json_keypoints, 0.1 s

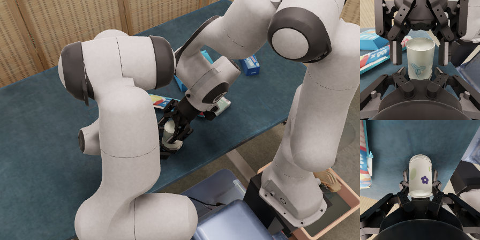R 326 5 82, 9 66 -74, -99 13 0, 69. L 324 -10 21, -10 -85 -51, -99 12 0, 85. Camera -281 316 1103, 50 -30 -81, -50 -86 1
{"right": {"points": [315.6, -74.6, 170.9, 370.3, -0.5, 82.1, 282.2, 10.9, 81.8]}, "left": {"points": [337.0, 92.7, 82.4, 272.3, -3.4, 21.2, 376.4, -16.3, 21.4]}}

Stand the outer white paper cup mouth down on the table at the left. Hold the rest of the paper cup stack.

{"right": {"points": [316.0, -73.6, 168.9, 370.3, 1.7, 80.7, 282.0, 12.9, 80.9]}, "left": {"points": [336.7, 88.5, 81.7, 271.4, -6.4, 19.4, 375.4, -19.7, 18.9]}}
